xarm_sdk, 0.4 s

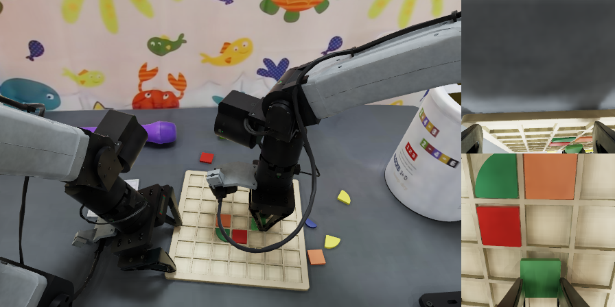R 181 3 25, -12 6 -99, 98 -17 -12, 24. L 145 159 21, -3 -53 -85, 99 -12 3, 79. Camera -151 123 521, 70 -11 -70, -9 -99 6
right.set_servo_cartesian([181.0, 2.8, 24.9, -172.9, -2.3, 79.9])
right.set_gripper_position(206)
left.set_servo_cartesian([144.8, 159.4, 20.9, 177.7, 31.8, 82.1])
left.set_gripper_position(687)

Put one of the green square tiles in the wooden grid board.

right.set_servo_cartesian([186.7, 5.5, 23.9, -172.9, -2.3, 79.8])
right.set_gripper_position(166)
left.set_servo_cartesian([131.7, 177.7, 1.4, 179.5, 26.0, 81.7])
left.set_gripper_position(696)
